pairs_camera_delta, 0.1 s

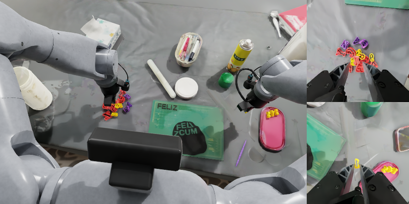R 362 30 857, 1 43 90, 90 -40 18, 11. L -165 -12 904, 0 43 90, -7 90 -43, 32. Camera 864, 0 -43 -90

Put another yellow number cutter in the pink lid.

R: position x=+68 y=+13 z=+2 rotation rx=+0.1 ry=+2.9 rz=+6.4 grip=-3 | L: position x=+0 y=+0 z=+0 rotation rx=+0.0 ry=+0.0 rz=-0.1 grip=+1
